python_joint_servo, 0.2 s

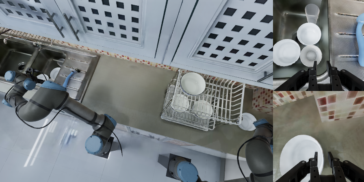R joints -137 -127 -91 -42 116 -38, 465 -835 59, 44 16 -88, -7 -97 -21, 32. L joints -13 -133 -78 -63 71 76, 370 950 35, 32 -14 -94, 1 -99 15, 30. Camera 62 36 1261, 33 9 -94, 26 -97 0
right.servo_j([-2.397, -2.214, -1.593, -0.735, 2.016, -0.671])
right.gripper.move(0.032)
left.servo_j([-0.221, -2.318, -1.354, -1.104, 1.246, 1.325])
left.gripper.move(0.030)

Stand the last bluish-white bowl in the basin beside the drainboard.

right.servo_j([-2.393, -2.224, -1.600, -0.719, 2.017, -0.667])
right.gripper.move(0.029)
